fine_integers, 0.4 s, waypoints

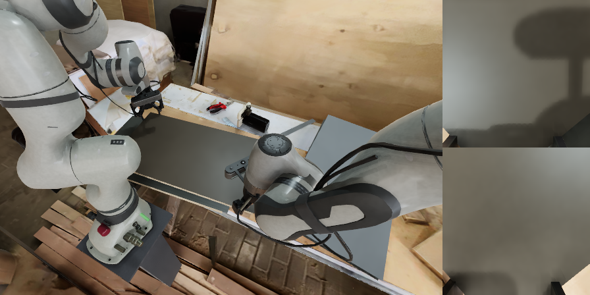R 196 41 77, 5 7 -100, 83 -56 1, 76. L 413 630 79, -6 -8 -100, -82 57 1, 76. Camera -123 -5 744, 59 28 -76, 43 -90 0
19582,4108,7699,-27459,-14484,-1222,7569,41317,62997,7930,14154,-27051,597,7624

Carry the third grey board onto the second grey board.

20261,6140,8899,-27095,-14349,-1695,3583,40543,61400,7930,13979,-26836,758,3622
